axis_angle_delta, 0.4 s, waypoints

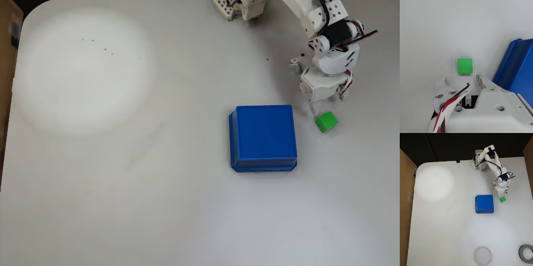R 248 112 46, 28 10 -95, 36 -93 0, 44. Camera 474 -108 610, -33 0 -94, 8 100 -3

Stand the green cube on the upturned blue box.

position: 1.4 0.8 -3.1; rotation: -0.43 0.89 0.15 3.3; gripper: 4.4
